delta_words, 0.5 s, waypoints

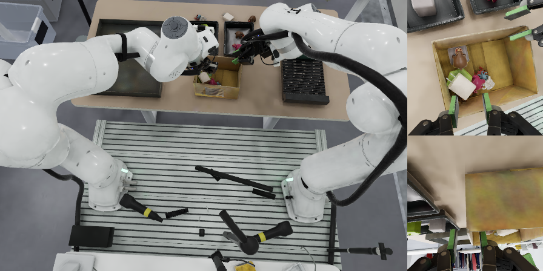R 138 890 668, -64 77 9, -14 0 -99, 30. L 7 858 576, 24 94 24, 95 -17 -28, 36. Camera 988, 0 94 34, 100 0 0

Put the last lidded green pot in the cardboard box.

R left 8 up 32 away 23 tipaway 1 ccw 16 tipright 6 open 30 L left 7 down 3 near 10 tipaway 10 cw 28 tipright 9 close 1
